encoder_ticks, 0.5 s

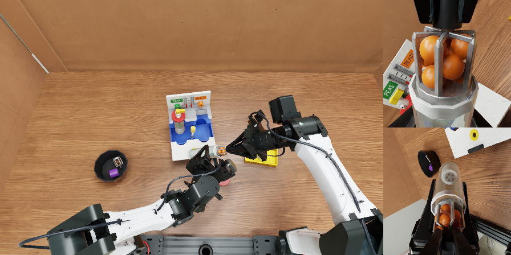R joints 12 83 72 -63 -50 36, 262 -66 244, 2 79 -61, -29 -58 -76, 12. L joints -62 77 29 28 -45 35, 271 -1 191, 93 -24 -26, -35 -57 -74, 38. Camera -18 47 923, 46 1 -89, 1 -100 -1
2186,2993,2869,1332,1476,2456,12,1343,2926,2373,2363,1536,2447,38

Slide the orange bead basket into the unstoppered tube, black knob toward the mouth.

2226,3013,2839,1413,1498,2510,0,1343,2925,2372,2363,1534,2447,28
